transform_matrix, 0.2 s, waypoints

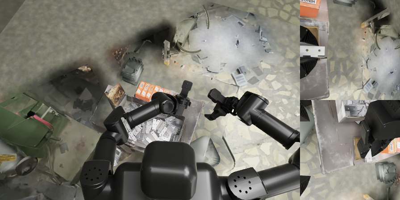R 423 -270 134, 22 36 -91, 87 -50 1, 91. L 510 -139 77, 51 -21 -84, -38 -93 1, 23. Camera 17 45 1310, 36 1 -93, 1 -100 -1
right matrix: 0.448 0.866 0.220 0.423 0.787 -0.499 0.363 -0.270 0.424 0.010 -0.905 0.134; gripper: 0.091
left matrix: 0.775 -0.378 0.507 0.510 -0.311 -0.926 -0.214 -0.139 0.550 0.008 -0.835 0.077; gripper: 0.023

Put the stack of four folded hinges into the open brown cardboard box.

right matrix: 0.448 0.867 0.218 0.423 0.787 -0.498 0.364 -0.270 0.424 0.009 -0.906 0.134; gripper: 0.090
left matrix: 0.741 -0.378 0.555 0.507 -0.300 -0.926 -0.230 -0.137 0.601 0.004 -0.799 0.063; gripper: 0.017
